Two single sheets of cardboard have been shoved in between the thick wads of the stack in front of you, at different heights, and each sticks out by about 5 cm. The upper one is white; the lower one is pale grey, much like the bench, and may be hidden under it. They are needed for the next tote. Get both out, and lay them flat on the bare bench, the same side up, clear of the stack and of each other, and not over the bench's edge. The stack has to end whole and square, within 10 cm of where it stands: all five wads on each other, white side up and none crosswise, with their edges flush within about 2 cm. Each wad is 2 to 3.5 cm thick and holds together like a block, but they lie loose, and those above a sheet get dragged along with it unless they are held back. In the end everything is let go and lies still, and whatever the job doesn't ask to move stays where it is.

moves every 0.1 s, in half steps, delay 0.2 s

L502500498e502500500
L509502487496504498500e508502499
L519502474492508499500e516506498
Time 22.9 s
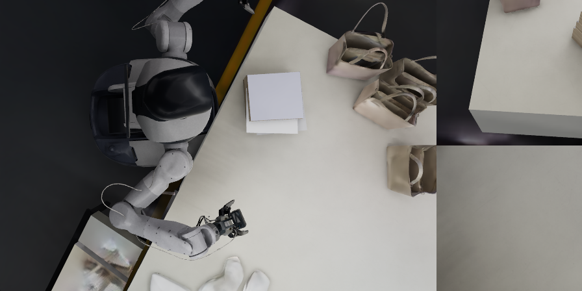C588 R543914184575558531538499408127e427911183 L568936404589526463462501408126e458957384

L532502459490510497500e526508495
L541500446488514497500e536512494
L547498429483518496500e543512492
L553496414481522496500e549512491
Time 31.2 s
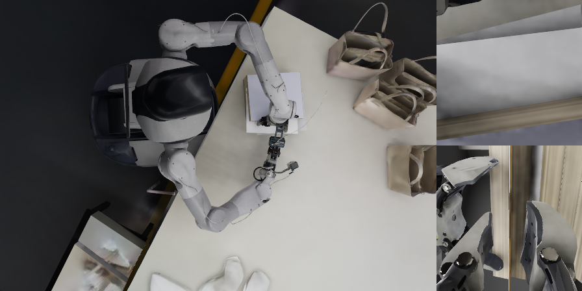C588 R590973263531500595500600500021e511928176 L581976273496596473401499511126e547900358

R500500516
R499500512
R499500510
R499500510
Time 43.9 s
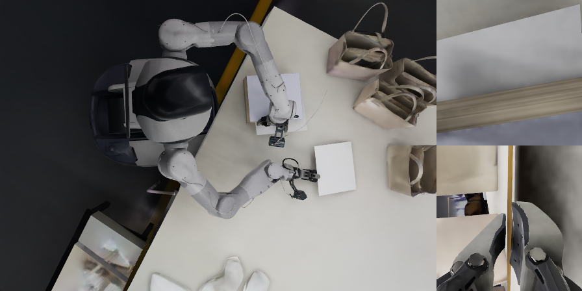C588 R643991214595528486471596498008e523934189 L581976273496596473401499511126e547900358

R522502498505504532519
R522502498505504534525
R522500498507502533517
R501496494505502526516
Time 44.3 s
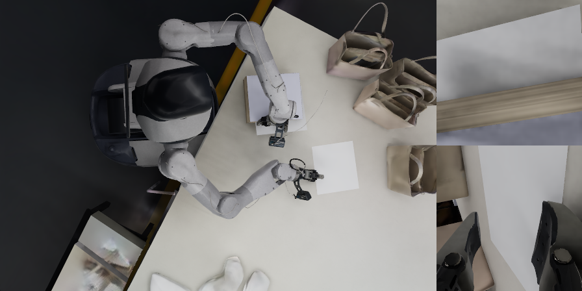C588 R646995214585551486449586502048e525931190 L581976273496596473401499511126e547900358

R485492491502502516508
R473498493500502516500
R483498494499500510500
R487494495501500506500
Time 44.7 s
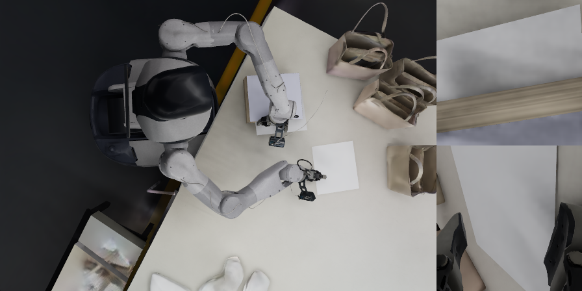C588 R643995213575565486435576504063e527928190 L581976273496596473401499511126e547900358

R479498492501500510500
R477496492501502510500
R481494494501502508500
R487496495
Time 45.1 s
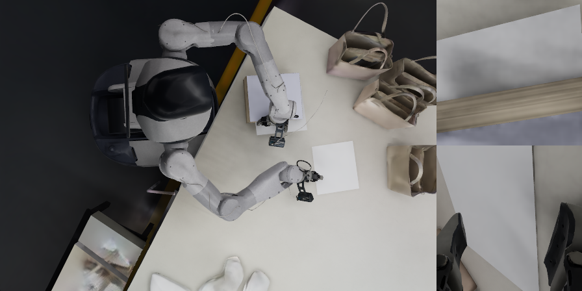C588 R639995212571569486431572505063e526927188 L581976273496596473401499511126e547900358

R491476495498500504481
R489456495499500506481
R498448496500500500473
R502456496500500498482
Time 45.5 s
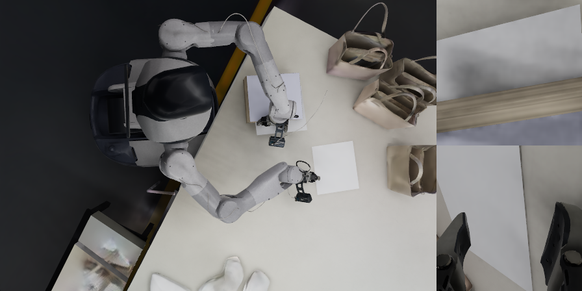C588 R637992212567573486427568505047e525925186 L581976273496596473401499511126e547900358

R500480498500500500490
R502490498
R500498496
R500498496
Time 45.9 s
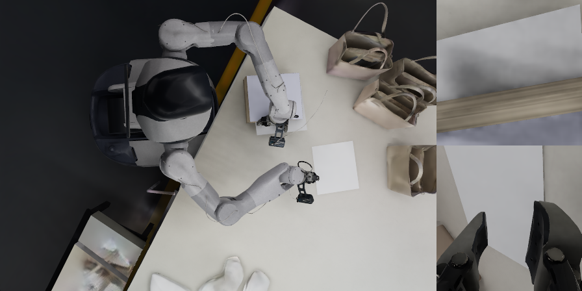C588 R637986212568572487428569505030e525923185 L581976273496596473401499511126e547900358

R500498496
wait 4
R500502502502500498500e498502500
R505506508503498494500e496504496
R508510515509492487500e489508493
